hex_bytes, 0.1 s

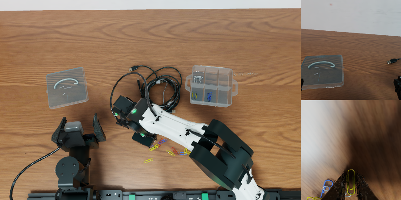R -33 881 181, 4 100 -3, 44 1 90, 7. L -238 731 200, -11 13 99, 99 -2 11, 86. Camera 897, -3 94 34, 100 3 0

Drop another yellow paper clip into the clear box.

7F17FE7FF8057F2804FFF800800800800800800021
